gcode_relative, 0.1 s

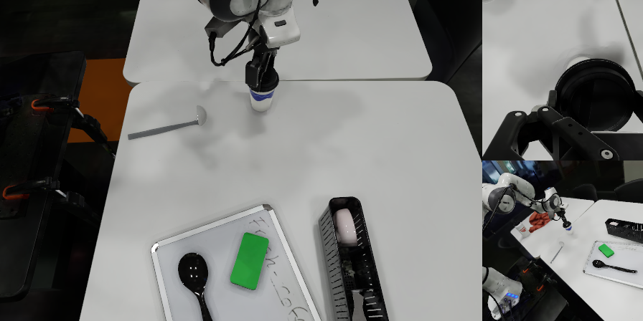R 658 161 102, -1 0 -100, 49 87 0, 78. Camera 585 -363 682, 1 46 -89, 100 -5 -1

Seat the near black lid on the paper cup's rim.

G91 G1 X0.3 Y0.3 Z0.5 A0.2 B-0.2 C0.0 S88.0
